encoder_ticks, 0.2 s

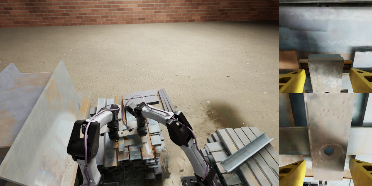R joints 42 135 111 -67 -1 -56, 332 27 32, -2 1 -100, 99 15 -2, 59. L joints -13 106 67 -51 1 -110, 313 205 34, -1 -2 -100, 99 13 -1, 59. Camera -110 63 858, 70 -4 -71, -7 -100 -1
2530,3581,3310,1290,2034,1406,59,1901,3257,2814,1466,2058,793,59

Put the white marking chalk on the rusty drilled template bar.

2530,3574,3340,1250,2047,1422,59,1896,3241,2833,1428,2046,793,59
